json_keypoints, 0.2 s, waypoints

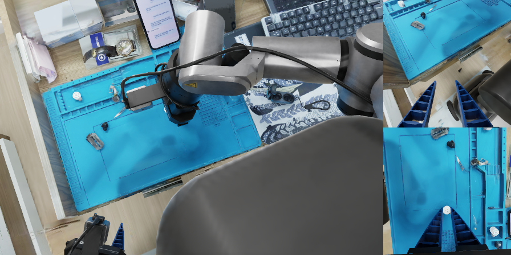R 346 -19 40, 1 27 -96, 100 -7 -1, 16. L 154 204 19, 54 -38 -75, -58 -82 0, 40. Camera 140 16 884, 17 -7 -98, -40 -92 0
{"right": {"points": [345.0, -51.6, 154.9, 328.7, -17.4, 39.6, 364.3, -19.8, 39.4]}, "left": {"points": [89.9, 250.4, 108.9, 137.3, 180.1, 18.9, 171.6, 228.8, 18.6]}}

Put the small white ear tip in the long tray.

{"right": {"points": [344.7, -51.5, 155.0, 336.2, -17.8, 39.7, 356.1, -19.2, 39.6]}, "left": {"points": [89.7, 250.7, 108.8, 136.9, 180.2, 18.8, 171.4, 229.3, 18.5]}}
